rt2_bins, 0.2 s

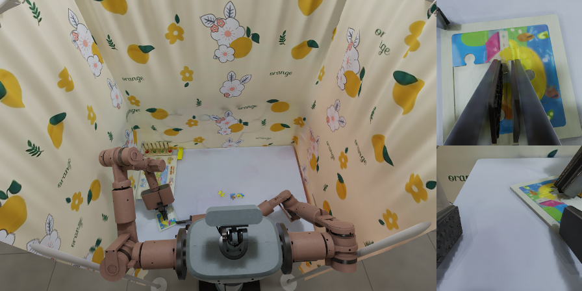R 178 265 20, 6 95 -32, 100 -7 -1, 82. L 258 336 19, -52 -15 -84, -27 96 -1, 6. Camera -164 35 1288, 57 -1 -82, -5 -100 -3

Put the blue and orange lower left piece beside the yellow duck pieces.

0 128 128 128 128 128 128 1 129 127 137 128 128 129 250
